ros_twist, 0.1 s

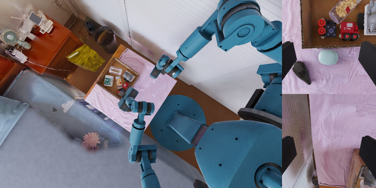R 456 -216 159, 5 -7 -100, 0 100 -7, 72. L 543 53 162, 36 -3 -93, -2 -100 2, 71. Camera 429 21 1052, 3 -4 -100, -83 -56 0

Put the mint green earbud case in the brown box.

right_twist: {linear: {x: 0.000, y: 0.000, z: 0.000}, angular: {x: 0.00, y: 0.00, z: 0.00}}
right_gripper: {position: 0.072}
left_twist: {linear: {x: -0.005, y: 0.002, z: -0.015}, angular: {x: 0.03, y: 0.02, z: -0.02}}
left_gripper: {position: 0.072}
